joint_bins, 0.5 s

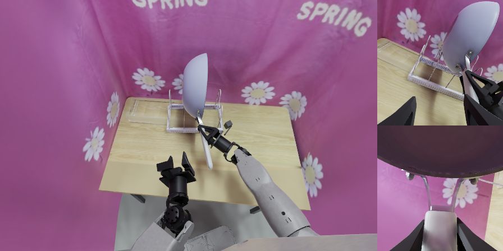R joints 9 -7 1 82 -77 -27 35, 557 -156 243, 83 54 16, 22 -5 -97, 32. L joints -6 31 -50 -116 39 -6 -38, 430 -13 324, 93 -29 -21, -20 -91 37, 51. Torso joints -90. Base. Head -20 58. Camera 177 36 946, 50 -18 -85, -34 -94 0

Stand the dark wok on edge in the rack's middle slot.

128 128 127 113 124 117 114 0 128 128 128 128 128 128 128 148 128 128 128 128 128 128
